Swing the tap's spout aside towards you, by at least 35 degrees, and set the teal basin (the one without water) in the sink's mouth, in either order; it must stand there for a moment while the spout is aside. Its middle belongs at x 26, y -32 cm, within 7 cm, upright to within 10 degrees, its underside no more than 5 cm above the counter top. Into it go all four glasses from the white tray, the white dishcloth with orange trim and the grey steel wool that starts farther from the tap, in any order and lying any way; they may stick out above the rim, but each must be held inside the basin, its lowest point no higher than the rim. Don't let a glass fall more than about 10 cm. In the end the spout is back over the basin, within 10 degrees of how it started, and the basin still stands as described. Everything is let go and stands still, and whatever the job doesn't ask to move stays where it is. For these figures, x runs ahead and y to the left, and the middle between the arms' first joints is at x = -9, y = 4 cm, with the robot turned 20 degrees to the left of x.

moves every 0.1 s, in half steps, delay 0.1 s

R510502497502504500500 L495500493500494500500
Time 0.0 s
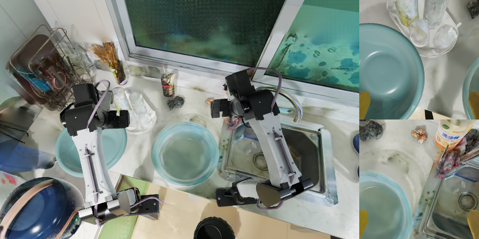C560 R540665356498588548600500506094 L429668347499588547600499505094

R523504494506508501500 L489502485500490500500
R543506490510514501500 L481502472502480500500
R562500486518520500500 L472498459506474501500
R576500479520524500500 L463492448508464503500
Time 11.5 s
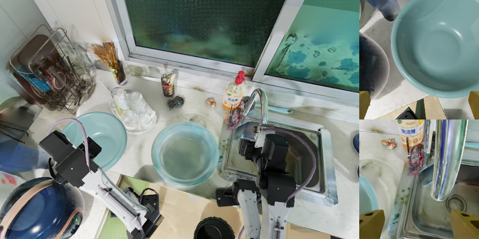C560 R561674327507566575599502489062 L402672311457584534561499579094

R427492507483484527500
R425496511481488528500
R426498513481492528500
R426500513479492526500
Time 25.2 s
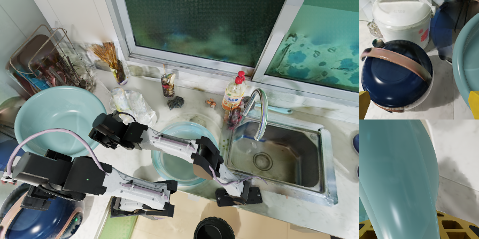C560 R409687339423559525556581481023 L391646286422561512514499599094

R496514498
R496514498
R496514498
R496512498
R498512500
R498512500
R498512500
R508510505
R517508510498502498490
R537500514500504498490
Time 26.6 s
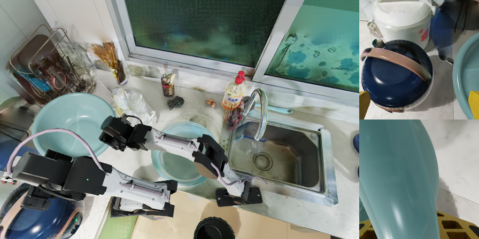C560 R417696341428565524561576477023 L391646286422561512514499599094

R588408529508514517490
R588426527507512513490
R588440525505514509490
R590446525505514509490
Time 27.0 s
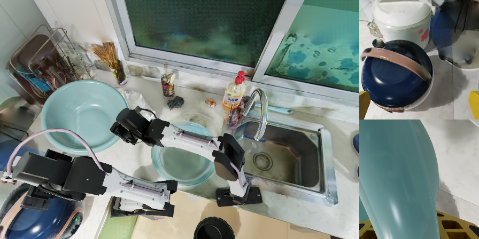C560 R430687345426560530555580475023 L391646286422561512514499599094

R588446523505514509490
R589440519507514511490
R589438517507514511490
R587442514507514511490
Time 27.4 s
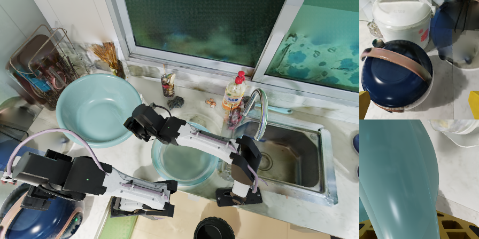C560 R444683348428559535552581472023 L391646286422561512514499599094

R589444513507514511490
R592450509505514509490
R590454507505514507490
R590454505505516507490
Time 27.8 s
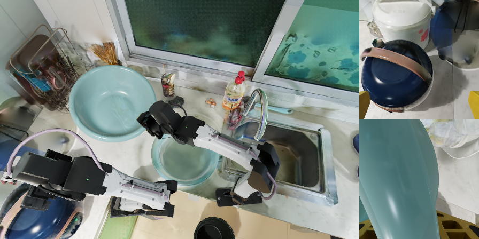C560 R458676349428556542547583470023 L391646286422561512514499599094

R592456505505516507490
R592458507505516507490
R592460507505518507490
R590460505505518507490
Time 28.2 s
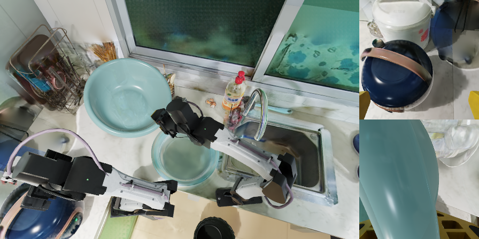C560 R472671350430554548543584468023 L391646286422561512514499599094

R588464504504518504490
R590464507506520505490
R590464507505522507490
R588466504506520505490
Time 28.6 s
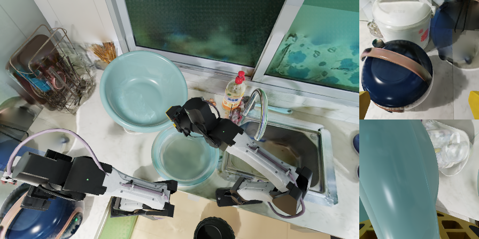C560 R486666350434551555538586466023 L391646286422561512514499599094

R588466504506522505490
R588466502506524505490
R586468502506524505490
R588468502506526505490
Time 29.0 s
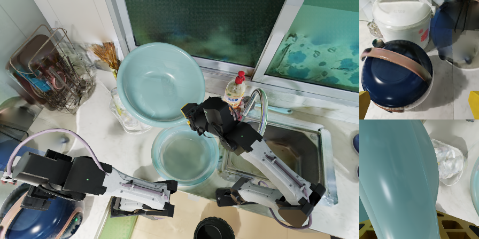C560 R500660350439548563533587464023 L391646286422561512514499599094

R588468502506526505490
R586468500506526505490
R587462498508528505490
R587456496508528505490
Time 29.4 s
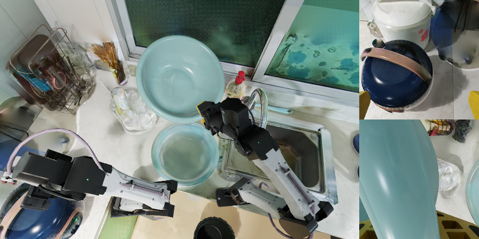C560 R514657350448547571527588462023 L391646286422561512514499599094

R585452496510528505490
R583442492511530507490
R584434486515530508490
R584432482515530508490
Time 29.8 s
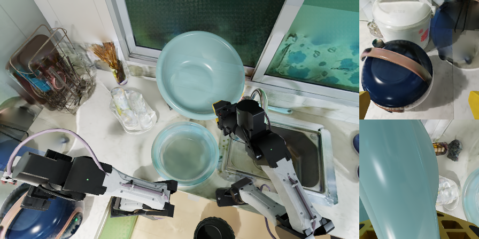C560 R528654349459546579520589459023 L391646286422561512514499599094

R584434480514534505490
R583438478514534505490
R582444480512534503490
R586446478512538503490
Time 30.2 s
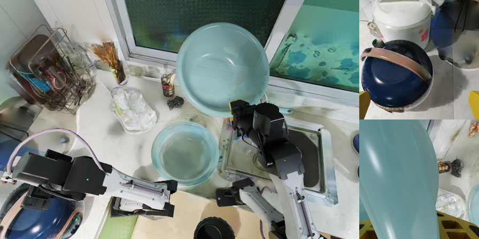C560 R541647346474542587512591460023 L391646286422561512514499599094

R583448474512538503490
R581450470512540501490
R581456470510542501490
R585462470508546501490
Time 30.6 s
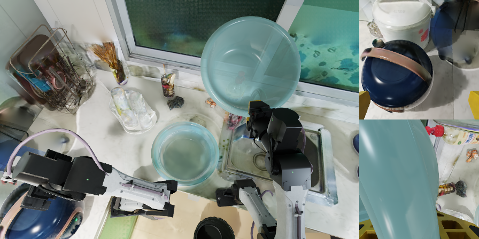C560 R555642342493539592502592461023 L391646286422561512514499599094

R589464468508550501490
R590468466506550501490
R588470464506552501490
R584474460506550501490
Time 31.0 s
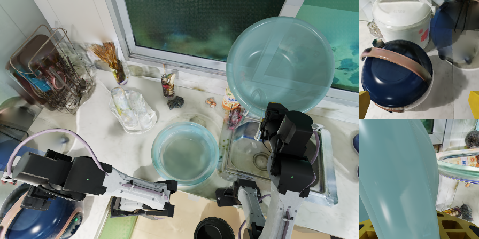C560 R570640338518538591492592462023 L391646286422561512514499599094

R580476458504550500490
R579480453502550500490
R573478451504550500490
R571482447502550500490
